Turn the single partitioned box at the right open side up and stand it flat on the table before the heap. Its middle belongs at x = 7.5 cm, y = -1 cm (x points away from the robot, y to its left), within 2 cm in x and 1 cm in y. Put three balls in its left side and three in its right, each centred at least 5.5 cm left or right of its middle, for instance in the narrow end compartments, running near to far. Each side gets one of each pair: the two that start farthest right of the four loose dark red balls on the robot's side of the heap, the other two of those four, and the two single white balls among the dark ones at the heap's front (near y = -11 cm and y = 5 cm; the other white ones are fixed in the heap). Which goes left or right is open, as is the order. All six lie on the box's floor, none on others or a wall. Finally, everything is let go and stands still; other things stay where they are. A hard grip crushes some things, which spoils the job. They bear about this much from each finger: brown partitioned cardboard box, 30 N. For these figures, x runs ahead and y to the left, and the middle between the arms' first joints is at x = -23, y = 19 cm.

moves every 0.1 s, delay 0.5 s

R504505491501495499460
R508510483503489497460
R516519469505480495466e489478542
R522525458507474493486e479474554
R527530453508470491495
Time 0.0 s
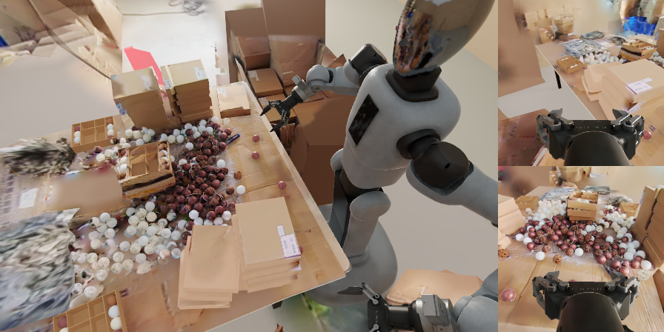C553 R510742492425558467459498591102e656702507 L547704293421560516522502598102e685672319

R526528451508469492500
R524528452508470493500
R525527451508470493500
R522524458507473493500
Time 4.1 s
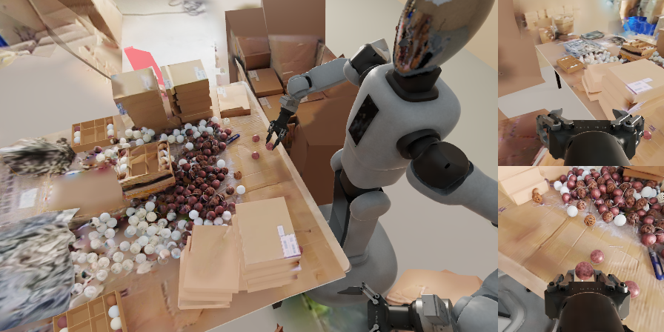C553 R516773489457577453427502569037e633690539 L547704293421560516522502598102e685672319

R500504500500500500520
R499500500500500501515
hold
hold
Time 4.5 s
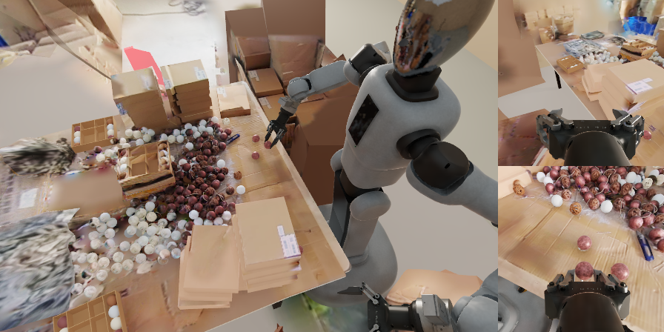C553 R516781493455577455430502572037e634692537 L547704293421560516522502598102e685672319

hold
hold
hold
hold
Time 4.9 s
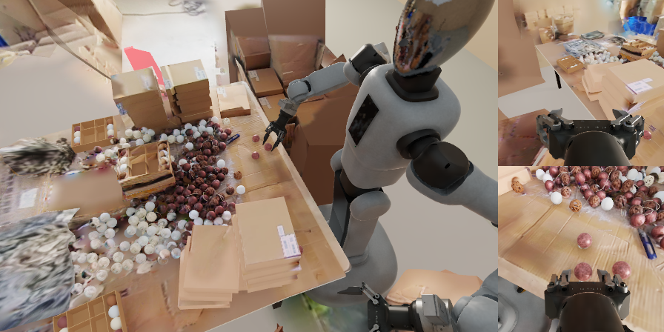C553 R515782493455577455430501572056e634692537 L547704293421560516522502598102e685672319

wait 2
R502487503
R505475505
R493467494500501499500
R481466482501502498500
R476471478501501500500
R478480480501500501500e476500513
R489491488e484496511
R497496495
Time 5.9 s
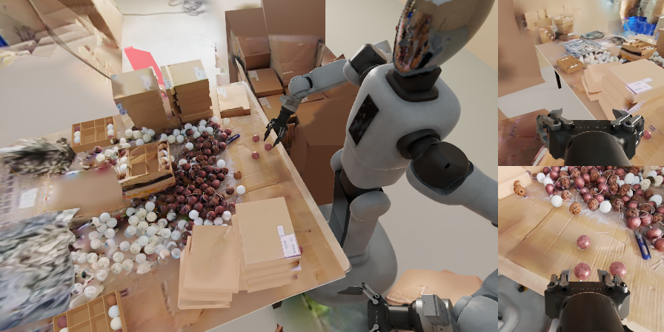C553 R516776494456578456432503573056e634691538 L547704293421560516522502598102e685672319

hold
hold
R492514491
R484528484
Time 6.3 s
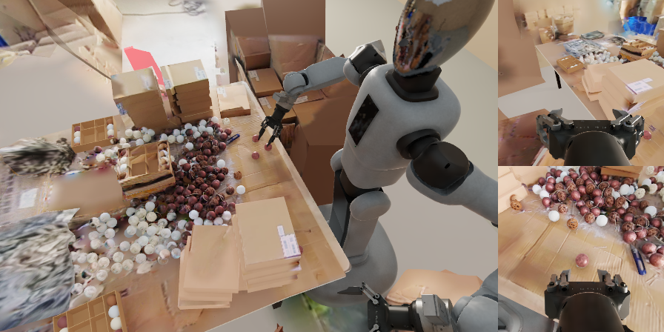C553 R509768487455579458433501574056e629692541 L547704293421560516522502598102e685672319

R481533482
R480533483e467515504
R486521489e474504507
R494511496
R497503498500500500474
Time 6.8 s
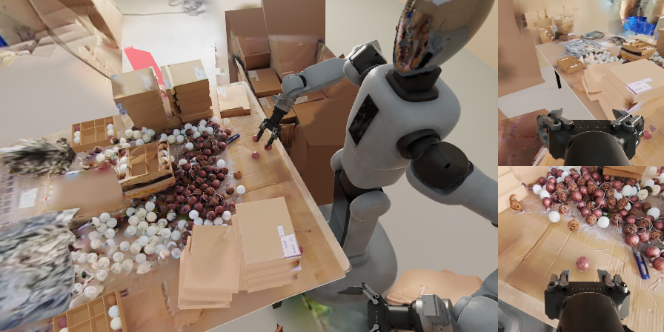C553 R506773484456579458433502574056e624694542 L547704293421560516522502598102e685672319

R498501499500500500474
R498499500500500500483
R499500501500500500494
R499500501500500500494
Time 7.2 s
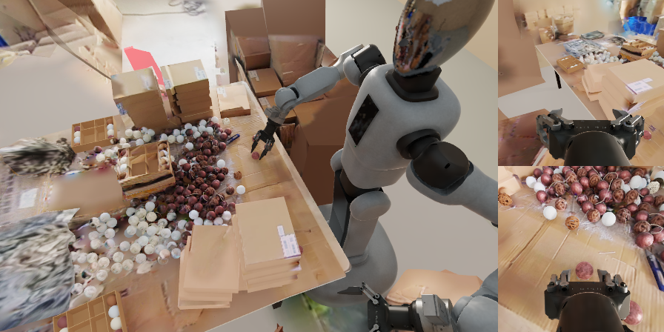C553 R501783479456579458433502574056e615698543 L547704293421560516522502598102e685672319

R500500501500500500494
R497490504500501500504
R494480507500502500500
R481484518499506501500e492488509
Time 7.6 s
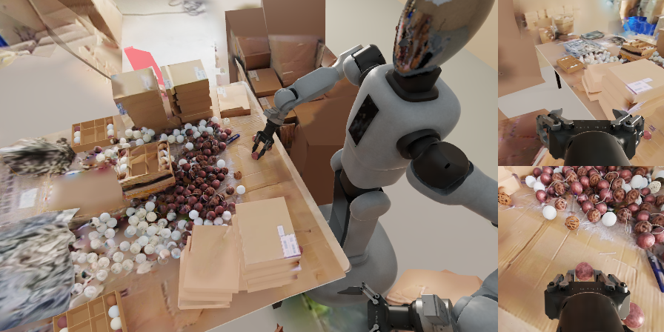C553 R500783479456579458433502574037e614698543 L547704293421560516522502598102e685672319

R470494529499510502500e487492508
R479510525501507501500
R493517508
R500513501500500500520
R500504500500500500520e496496503
R499500500500500501515e496495504
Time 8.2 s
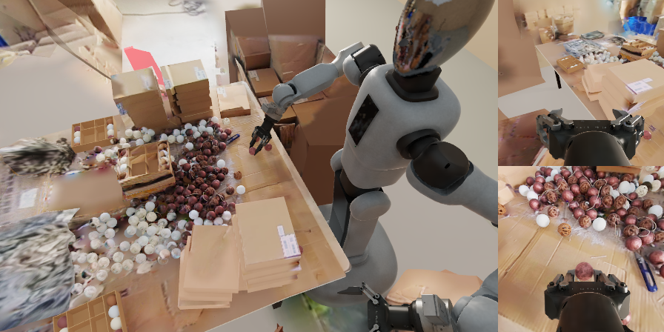C553 R494778486452578461440502580037e613696544 L547704293421560516522502598102e685672319

R500500500500500500505
hold
hold
hold
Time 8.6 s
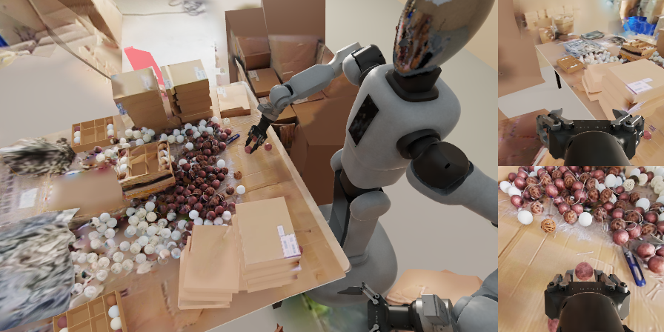C553 R492782488451578462441502581052e610697545 L547704293421560516522502598102e685672319

hold
hold
hold
hold
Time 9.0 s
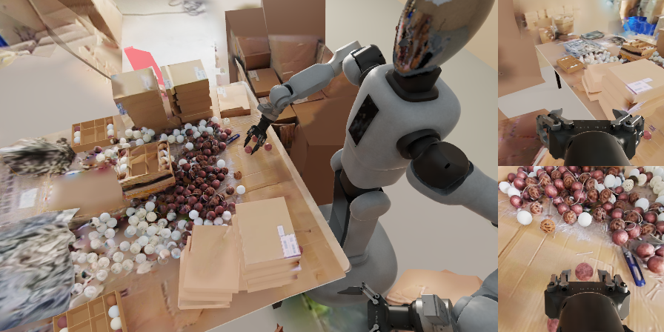C553 R492783489451578462441502581056e610695546 L547704293421560516522502598102e685672319

R500487499
R500474499
R498455502e499470515
R499444505e499463517
R494455525503504498540
R492472541503509496540
R487486558503513495534e488455516
R486497571505515493516e481450516
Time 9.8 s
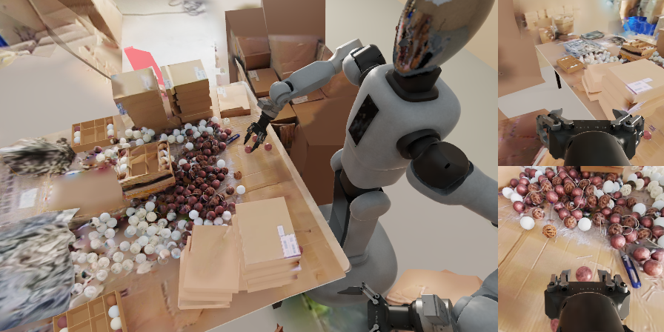C553 R492773489451578462442504581056e610691548 L547704293421560516522502598102e685672319

R485502576506514492506
R484502575505514492500
R480504572504513494500
R476507570504511495500
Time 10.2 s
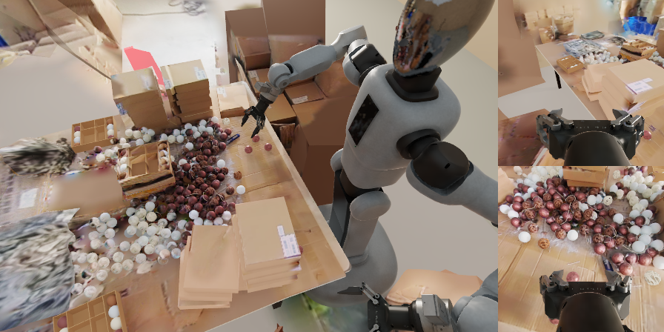C553 R488759503451581469452505588096e608677553 L547704293421560516522502598102e685672319

R473510564502509497500
R469511561502508498500
R466515558501506499500e448478497
R463517556501503500500
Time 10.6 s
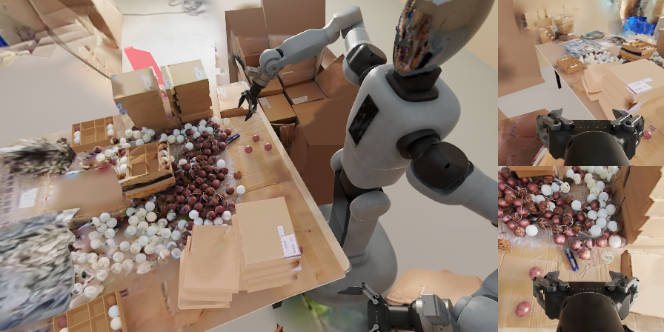C553 R481759532455588483470503595102e598663557 L547704293421560516522502598102e685672319

R467520552502502500500
R469519548503502501500
R478515535
R486511526502500500500
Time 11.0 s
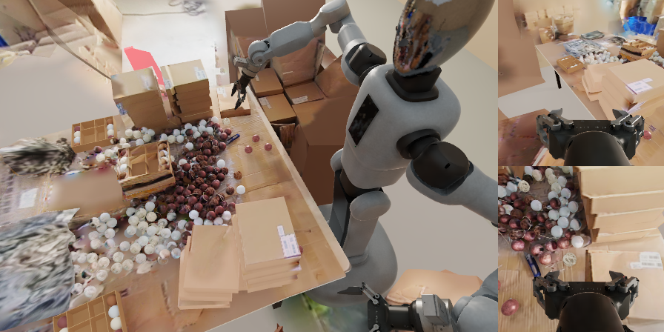C553 R468763555455588488480504598102e582657557 L547704293421560516522502598102e685672319

R494506514
R501504508e492498496
R502502501e496497498
hold
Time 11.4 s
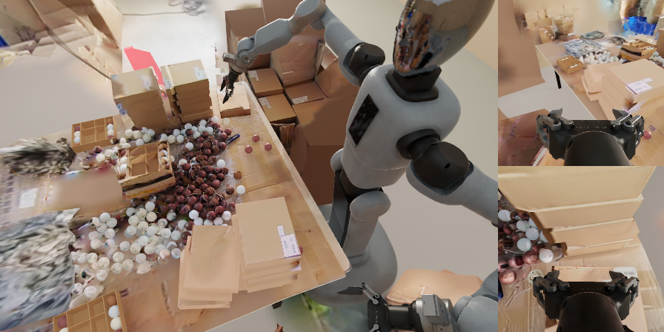C553 R455770571453588489482502598102e562652553 L547704293421560516522502598102e685672319

hold
hold
hold
hold
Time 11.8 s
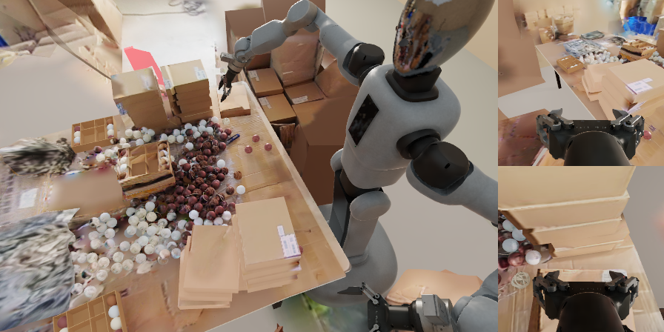C553 R453771574453588490482502598102e556653550 L547704293421560516522502598102e685672319

R492505497
R483509494500501499500
R479515494
R480520496
R492522501
R500519502
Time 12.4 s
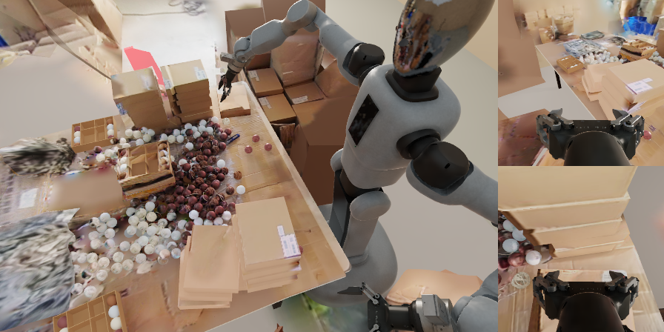C553 R452772574453588490482502598102e553654549 L547704293421560516522502598102e685672319

R516509506501500497500e498495499
R528501506501500495500e506483505
R535499506501500494500
R537499507501500494500
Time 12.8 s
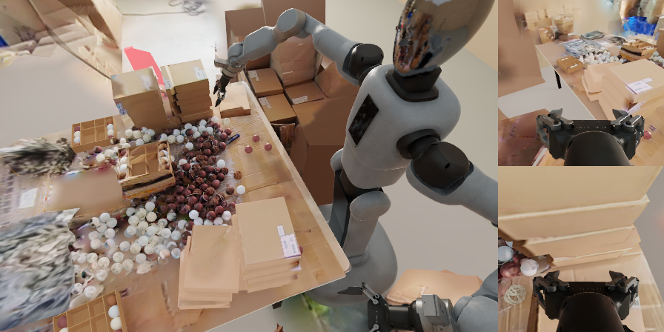C553 R445779571453588490482502598102e545657544 L547704293421560516522502598102e685672319

R536498505500500496500
R534497505500500498500
R536498505
R536498504
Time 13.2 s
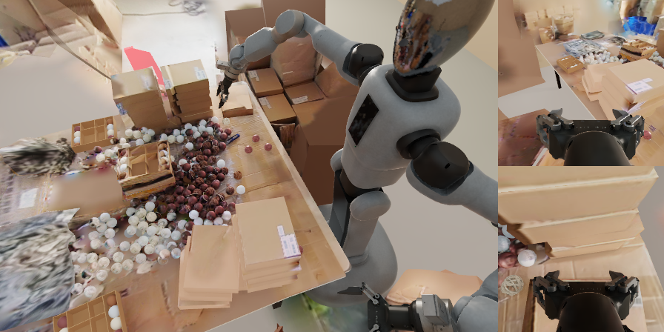C553 R454781573458590491482502598102e546655545 L547704293421560516522502598102e685672319

R529498503
R521498502499500500500
R508487501496502502500
R499478501493505503500
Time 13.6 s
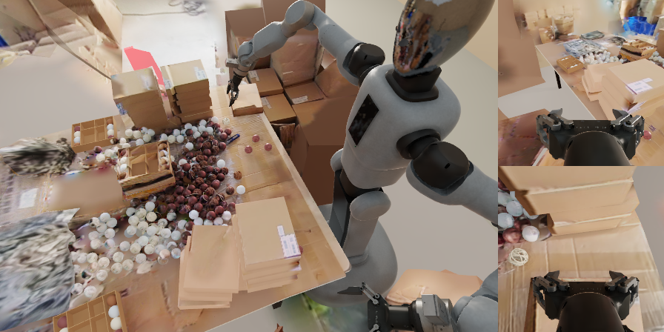C553 R468780576462592492481501598102e557651550 L547704293421560516522502598102e685672319

R503471500489510507500
R511467498485514510500
R535476491478520513500
R547479486475522516500
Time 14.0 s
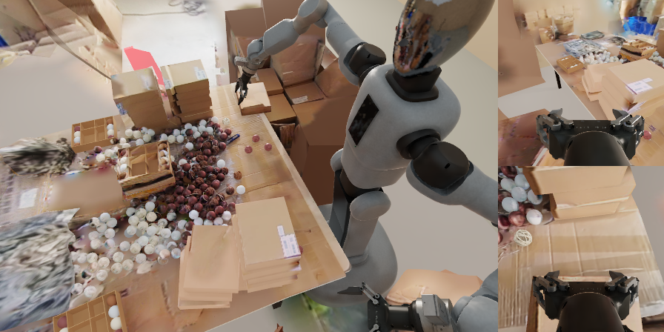C553 R477778577462592490482503598102e572653555 L547704293421560516522502598102e685672319

R553485486474524516469
R549486488474524516469e576520472
R543491490474523515477e560511472
R543498493475522513493
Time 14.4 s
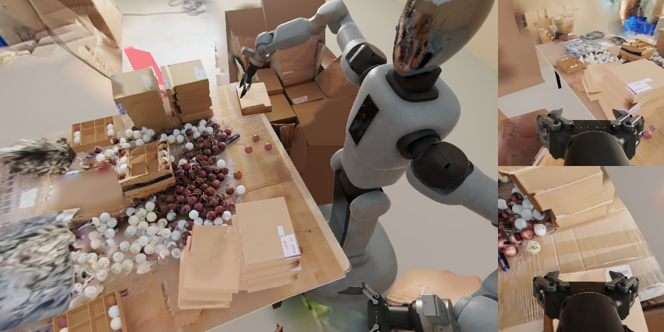C553 R484767577449584480499522597102e596663556 L547704293421560516522502598102e685672319

R539499492474523514500
R536499492473524515500e542519463
R535504492474524515500e534516464
R537512492475523513500
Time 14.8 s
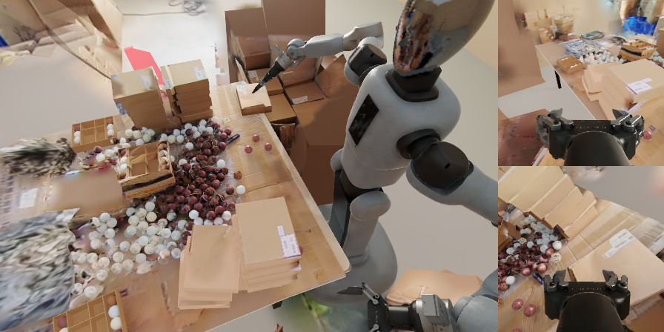C553 R505762572424559474521560577072e629678545 L547704293421560516522502598102e685672319

R533522494476520512500
R526528496479518512500
R518527499485514508500e500521483
R514524499490509505500e497511493
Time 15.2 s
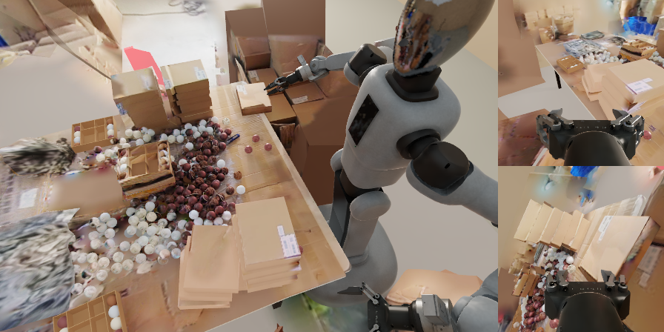C553 R520762569406532486524588541070e646687531 L547704293421560516522502598102e685672319

R506513500496504502500
R501506501
R500501500
hold
